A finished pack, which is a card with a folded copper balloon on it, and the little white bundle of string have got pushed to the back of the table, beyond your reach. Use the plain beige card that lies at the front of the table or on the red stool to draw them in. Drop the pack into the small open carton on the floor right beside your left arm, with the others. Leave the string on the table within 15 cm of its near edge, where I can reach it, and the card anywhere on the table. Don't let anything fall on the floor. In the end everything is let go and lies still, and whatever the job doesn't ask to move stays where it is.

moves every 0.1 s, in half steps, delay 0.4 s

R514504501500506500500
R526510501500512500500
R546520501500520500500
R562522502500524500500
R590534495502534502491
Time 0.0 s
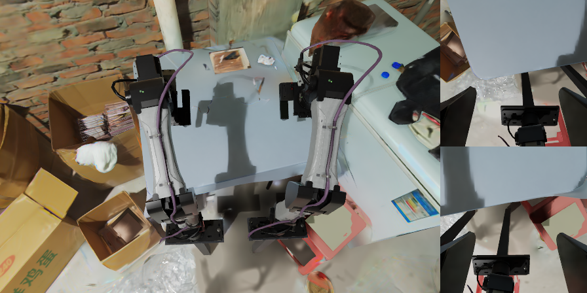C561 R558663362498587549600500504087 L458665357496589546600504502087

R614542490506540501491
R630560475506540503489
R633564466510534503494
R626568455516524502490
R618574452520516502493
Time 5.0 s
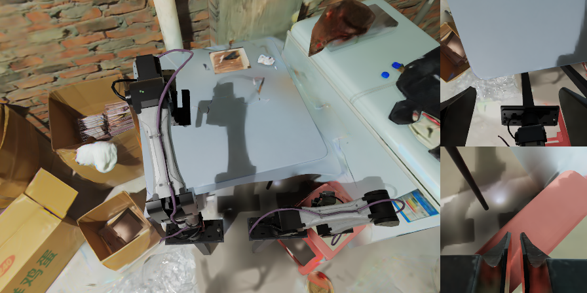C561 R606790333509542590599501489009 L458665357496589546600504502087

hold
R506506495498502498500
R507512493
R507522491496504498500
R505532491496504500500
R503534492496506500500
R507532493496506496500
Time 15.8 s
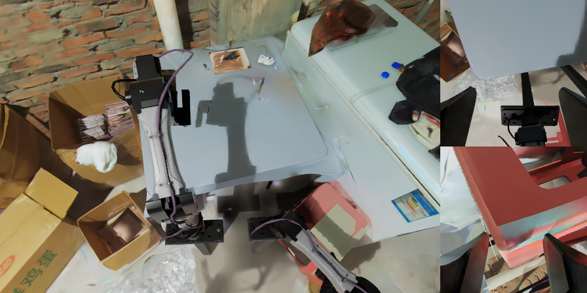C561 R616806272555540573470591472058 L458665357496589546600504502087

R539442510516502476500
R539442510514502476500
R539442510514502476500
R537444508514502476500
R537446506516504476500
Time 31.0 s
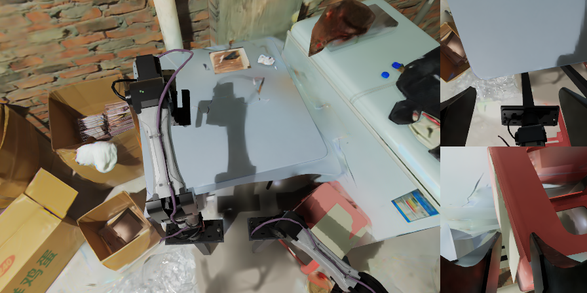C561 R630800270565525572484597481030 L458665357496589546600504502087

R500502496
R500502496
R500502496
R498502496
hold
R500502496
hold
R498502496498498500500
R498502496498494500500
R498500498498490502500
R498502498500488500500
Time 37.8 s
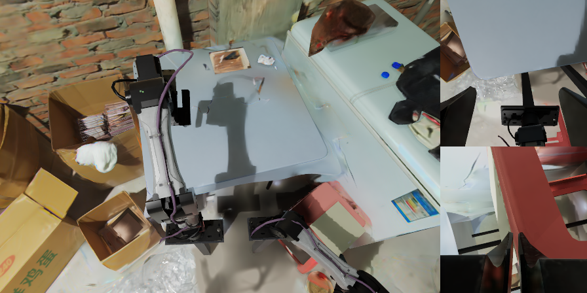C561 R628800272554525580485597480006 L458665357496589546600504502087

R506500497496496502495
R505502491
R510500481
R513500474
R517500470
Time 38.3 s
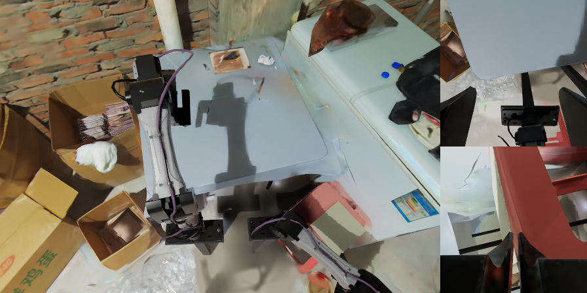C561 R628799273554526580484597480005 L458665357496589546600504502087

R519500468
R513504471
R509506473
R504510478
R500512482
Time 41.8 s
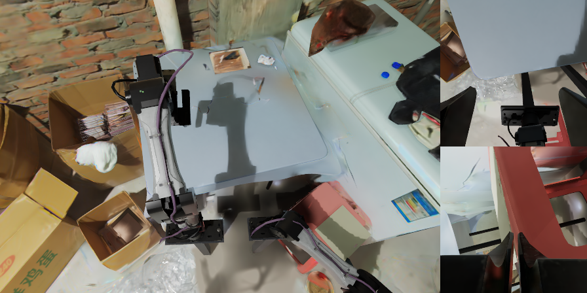C561 R633799268551530581484595475006 L458665357496589546600504502087

R530456503519512488500
R531452505521512488500
R531450509523516490500
R529448513525520489500
R529448513525524487500
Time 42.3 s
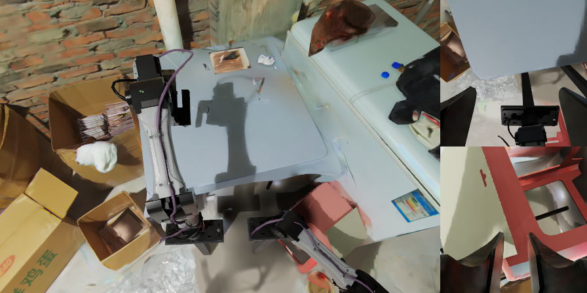C561 R629806268546538580480592467025 L458665357496589546600504502087

R541440504522526484500
R548434499520524482500
R548432501522522480500
R546432501522522480500
R545430503524522477500
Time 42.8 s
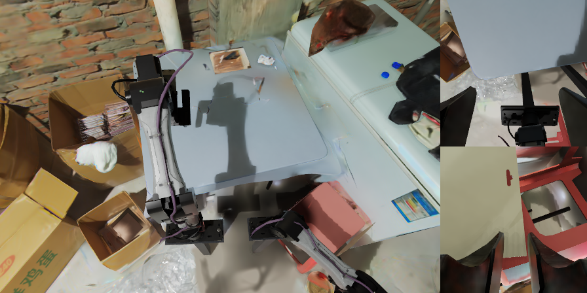C561 R626808270548539579477592469026 L458665357496589546600504502087

R543430506524516477500
R541428508524510477500
R533428513524506479500
R529426513524506477500
R528424515524504477500
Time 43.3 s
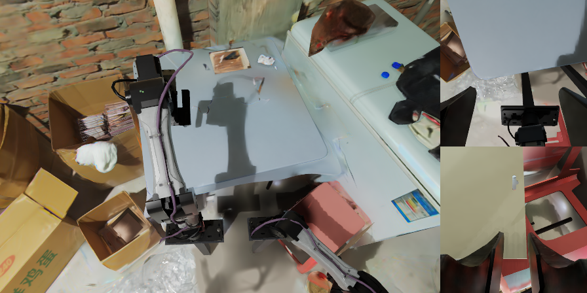C561 R627809270557540572473592470026 L458665357496589546600504502087

R526424515524504479500
R524426520526502479500
R522426522528502481500
R522426520528500483500
R522426520528500483500
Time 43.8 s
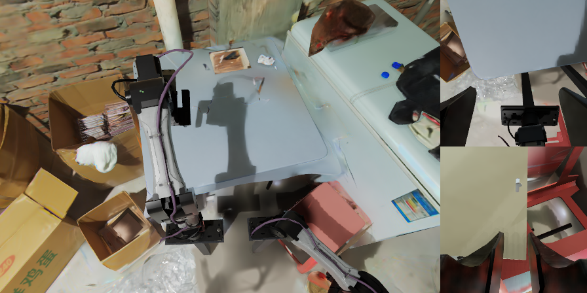C561 R627809270560540569474591469026 L458665357496589546600504502087

R522426520528500483500
R522426522528500483500
R522426520528500483500
R522430520528500483500
R520438518526498483500
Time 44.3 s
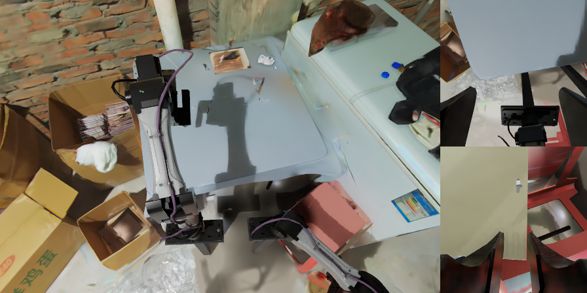C561 R627809270561540568474591468026 L458665357496589546600504502087

R514450517525500485500
R509460511521500488500
R507468507517500490500
R505474506513500493500
R504480504509500493500
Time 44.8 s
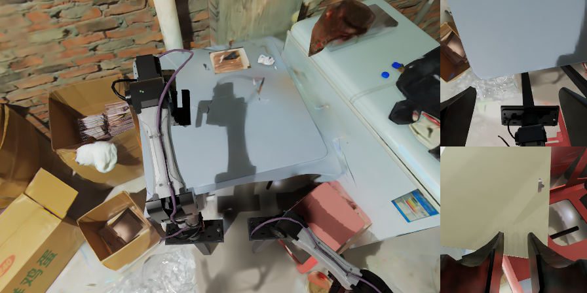C561 R629805272561536570477593473026 L458665357496589546600504502087

R502488502506500495500
R502496500
hold
hold
R500506498
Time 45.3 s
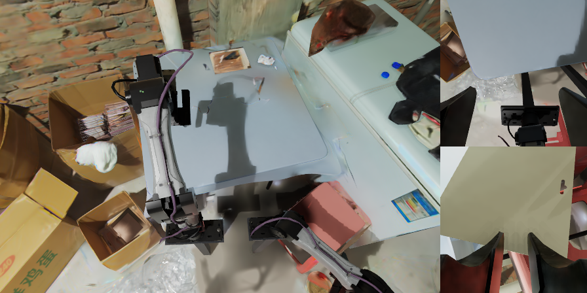C561 R630800273563528572480596480026 L458665357496589546600504502087

R500508498
R500508498
R500508498
R500508498
R500506498
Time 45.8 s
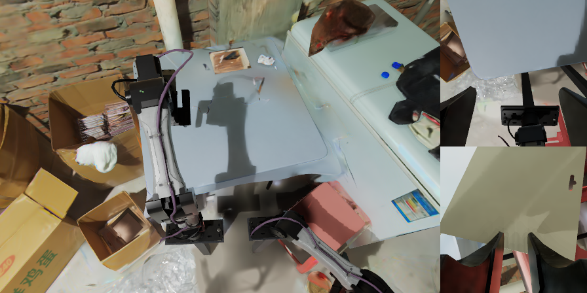C561 R630799273563526573481597483026 L458665357496589546600504502087

R500506498
R500506500
R498506500
R498504502496500498505
R498502502496500498505
R498500504498500500509
R498498502498500500506
R500494504498500500510
R500492504498500500507
R500490504498500500510
R500490504498502502507
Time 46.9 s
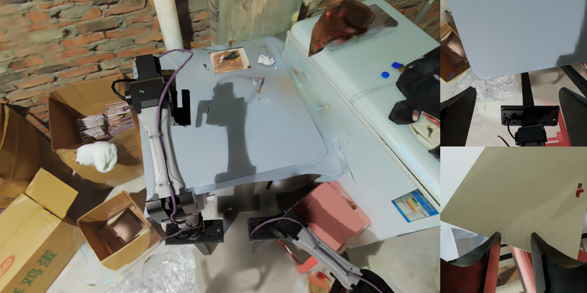C561 R630799273563526573482597482034 L458665357496589546600504502087

R502488504500502502510
R502488504500502504507
R502488504502502504510
R502488502502502504506
R500488504502502504508
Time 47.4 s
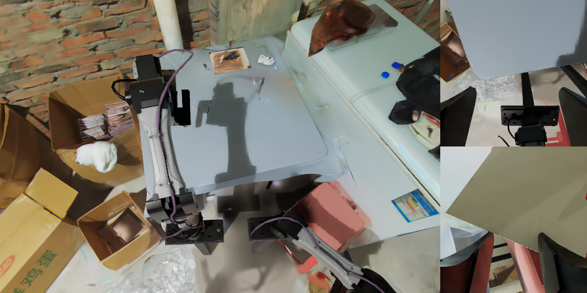C561 R630798274563526573483597480049 L458665357496589546600504502087

R500488504502502504505
R500488504503502506505
R500488502503502506500
R500490502503502506500
R500490502505502506500
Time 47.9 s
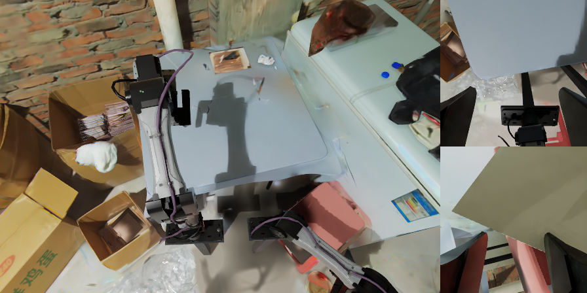C561 R631797274564526573484596479062 L458665357496589546600504502087

R500492502505502506500
R500492502505502506500
R500492502503502506500
R500494502
hold
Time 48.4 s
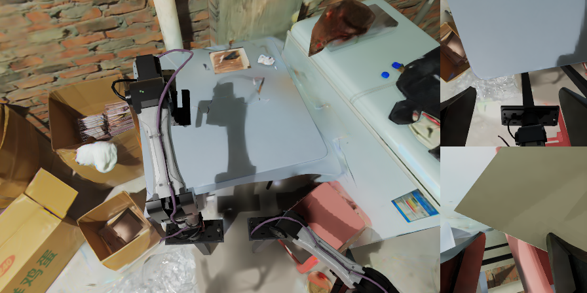C561 R631796274564527572484596479065 L458665357496589546600504502087

hold
hold
hold
L515500511500506500500
L530500519502512500500
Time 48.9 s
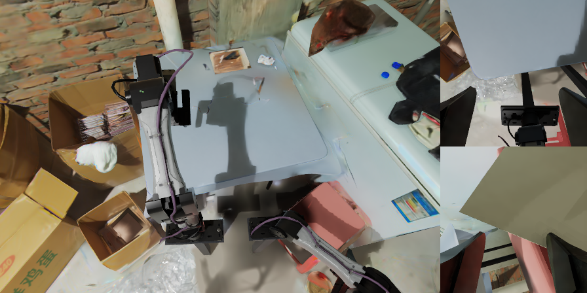C561 R631795274564527572481596480066 L458665357496589546600504502087

L543500528502516500500
L546500536504516500500
L572500551506524499495
L599498564510530499495
L576494555510522499500
L536494539510508499500
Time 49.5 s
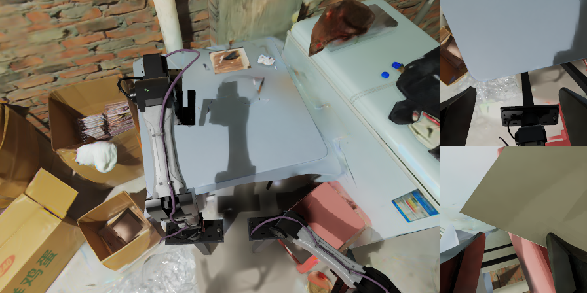C561 R631795274564527572481596480066 L463666359499589546600504495087

L502490524508496499500
L496488517508494499500
L496490517508494499500
L495490515506494499500
L495492513506496501500
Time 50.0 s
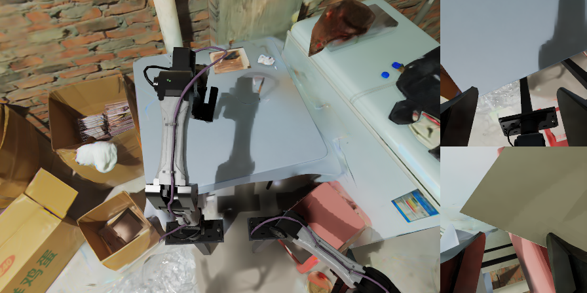C561 R631795274564527572481596480066 L478667365508589545597503477083

L495494511
L497500506
hold
hold
hold
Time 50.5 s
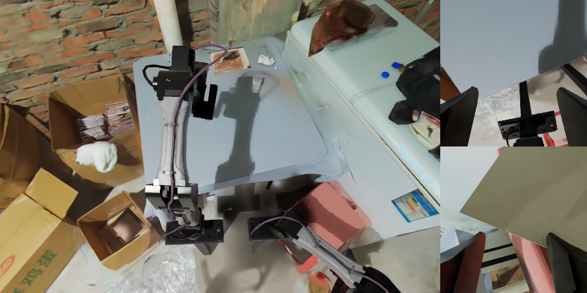C561 R631795274564527572481596480066 L477666366507587548598503479083

hold
L519502504500506500500
L535502508500510500500
L554502515502516498500
L570500517504520498500
L601502520506528497493
L629504521506536497493
L660512516506544495491
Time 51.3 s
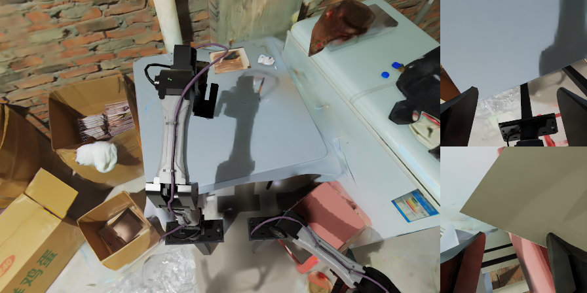C561 R631795274564527572481596480066 L478666368507587548598504479083

L678518510508546495495
L685528497508544495492
L688530487507544493494
L684542475507540493491
L680552468505538493494
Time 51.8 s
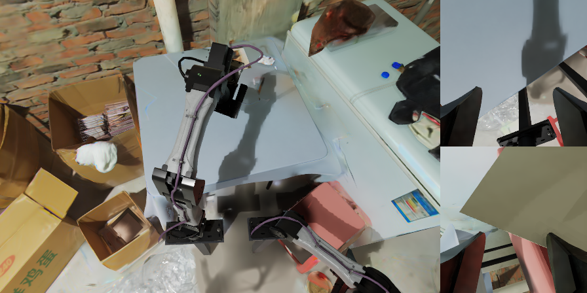C561 R631795274564527572481596480066 L503668371520586547589503455073

L674568456505536493490
L668584449504536496493
L659602444502532496489
L655610442503530494493
L643624439503526494489
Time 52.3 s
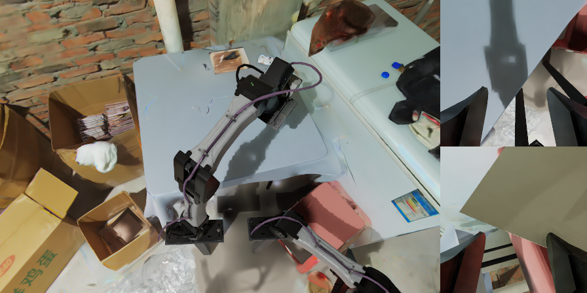C561 R631795274564527572481596480066 L541675366537583541571503429061

L633634440503526494492
L617648446503522492487
L606660451503520492491
L586672457503516492487
L575676462505514491491
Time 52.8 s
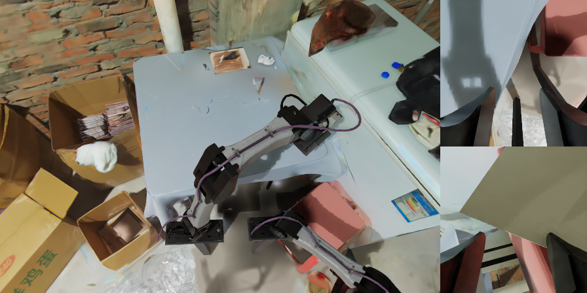C561 R631795274564527572481596480066 L571697352546583530552502415045

L555680470505510489486
L544680475505508489491
L528670483505506489488
L521660488505504489492
L515630488505504489493
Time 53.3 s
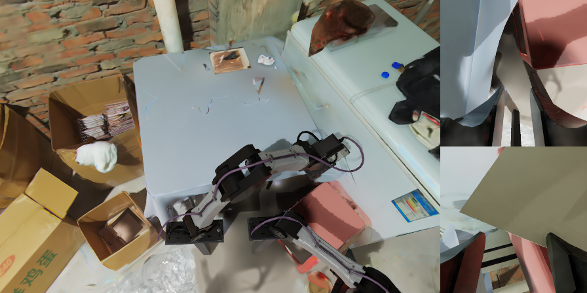C561 R631795274564527572481596480066 L586728343549584524542502409026

L511606491505504489500
L507578489505504491500
L505562489503504494500
L499548486
L494542484
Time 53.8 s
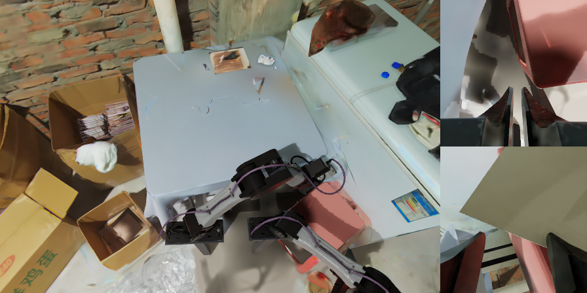C561 R631795274564527572481596480066 L588766340550583523540502408008

L490536483
L488536481
L484538482498504504494
L482540480498504504494
L482534480499504506500
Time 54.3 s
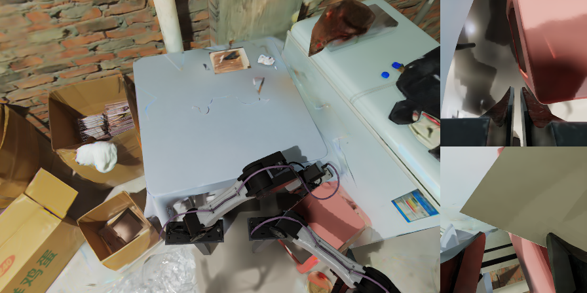C561 R631795274564527572481596480066 L590774341554580525540502408007

L482530480499504506500
L482526480499504506500
L484524480499504506500
L482524480499504506500
L482526480497504506500
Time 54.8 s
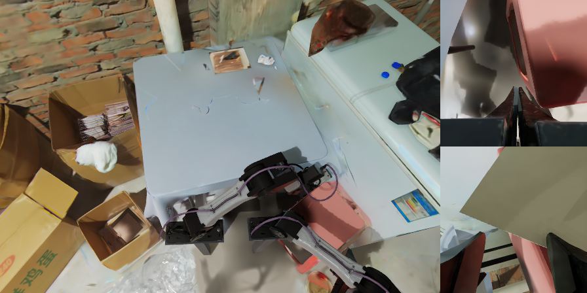C561 R631795274564527572481596480066 L590777341555579525540502408000

L484524482499504506500
L491516487
L495506492
L502498500
L500496502
